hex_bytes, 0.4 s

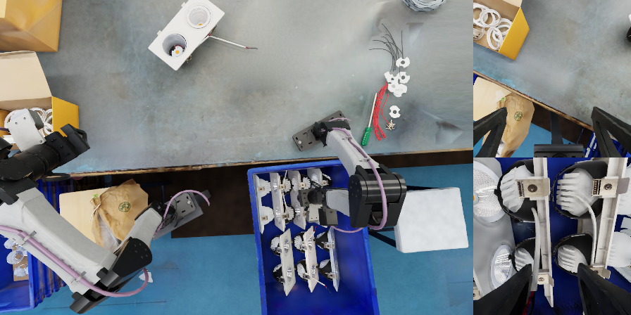R 258 994 -108, -18 98 -13, -98 -19 -8, 47. L -447 545 72, -22 88 42, 87 -2 49, 90. Camera 1179, -4 100 7, 100 4 0

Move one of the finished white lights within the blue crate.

7E87C697B7F382C7D47D6800800800800800800000
